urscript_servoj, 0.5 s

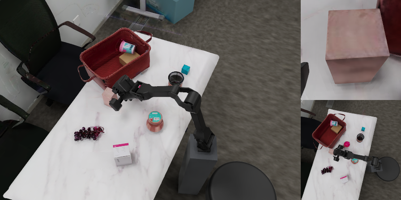R joints -23 112 76 -6 1 1, 488 -211 106, 68 -31 -66, -41 -91 0, 86. Camera 229 579 1298, 5 -55 -84, -100 -9 0
servoj([-0.4035, 1.9487, 1.3346, -0.1095, 0.0109, 0.0132])
rq_move(0)

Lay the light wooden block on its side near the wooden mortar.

servoj([-0.4097, 2.0025, 1.3793, -0.0961, -0.0008, 0.0034])
rq_move(22)
